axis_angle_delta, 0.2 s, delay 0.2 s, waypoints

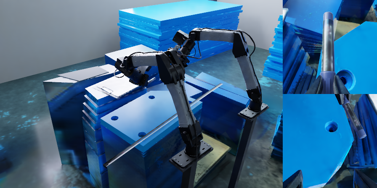R 394 2 850, 3 72 -69, 100 -5 -1, 57. L 441 171 791, 17 -73 -66, -96 -26 3, 14. Camera -460 954 1401, 67 -56 -49, -64 -77 0

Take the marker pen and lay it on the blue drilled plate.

right position: 0.3 3.1 -0.7; rotation: 0.17 0.12 0.98 6.5; gripper: 5.4
left position: -3.9 -1.6 1.9; rotation: -0.26 -0.24 -0.93 6.8; gripper: 0.9
